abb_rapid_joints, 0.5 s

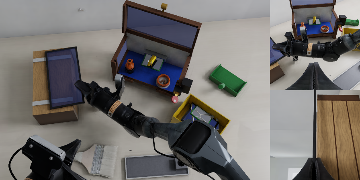R joints 43 147 -90 -5 -52 94, 468 150 93, 69 72 0, 0 0 -100, 4. L joints -35 45 -35 -2 25 2, 214 141 279, 71 -52 -47, -60 -80 -3, 0. Camera 4 33 950, 44 -6 -89, -13 -99 0
T_ROB_R: MoveAbsJ [43.5,147.4,-89.7,-5.0,-51.6,93.8], vmax, fine, tool0;
T_ROB_R: g_MoveTo 3.9;
T_ROB_L: MoveAbsJ [-34.8,44.6,-35.1,-1.5,25.3,1.8], vmax, fine, tool0;
T_ROB_L: g_MoveTo 0.0;

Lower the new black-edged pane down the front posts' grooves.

T_ROB_R: MoveAbsJ [44.5,137.7,-90.0,-2.3,-38.2,84.8], vmax, fine, tool0;
T_ROB_R: g_MoveTo 0.0;
